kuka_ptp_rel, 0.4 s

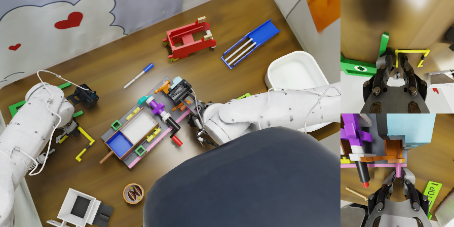R joints -29 -39 -3 -119 -21 55 45, 345 -134 62, 40 11 -91, 33 -94 3, 13. L joints 3 -67 31 -60 10 -25 -53, 466 239 18, -3 9 -100, -92 -39 0, 19. Camera 179 25 1030, 20 -9 -98, -42 -91 0

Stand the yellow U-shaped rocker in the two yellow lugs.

R: GRIP(0.0)
L: PTP_REL {A1 0.57, A2 -0.48, A3 0.07, A4 0.95, A5 0.21, A6 -0.18, A7 0.44}
L: GRIP(19.0)
